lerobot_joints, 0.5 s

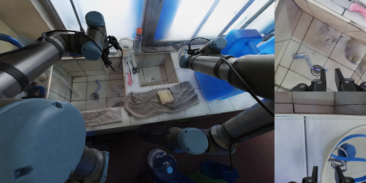R joints -103 -109 -118 -22 88 260, 547 -576 375, 35 -10 -93, 93 -4 36, 30. L joints -100 -106 -100 -64 92 52, 537 78 442, 0 0 -100, -89 -46 0, 18. Camera 73 -1 1060, 36 -14 -92, -17 -98 8
{"right_j1.pos": -102.9, "right_j2.pos": -108.9, "right_j3.pos": -118.1, "right_j4.pos": -22.1, "right_j5.pos": 87.5, "right_j6.pos": 259.9, "right_grip.pos": 34, "left_j1.pos": -100.2, "left_j2.pos": -106.1, "left_j3.pos": -100.1, "left_j4.pos": -64.1, "left_j5.pos": 91.8, "left_j6.pos": 52.3, "left_grip.pos": 20}

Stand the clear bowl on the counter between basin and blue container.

{"right_j1.pos": -102.9, "right_j2.pos": -99.4, "right_j3.pos": -115.9, "right_j4.pos": -33.8, "right_j5.pos": 87.5, "right_j6.pos": 260.0, "right_grip.pos": 34, "left_j1.pos": -100.2, "left_j2.pos": -106.1, "left_j3.pos": -100.1, "left_j4.pos": -64.1, "left_j5.pos": 91.8, "left_j6.pos": 52.3, "left_grip.pos": 20}
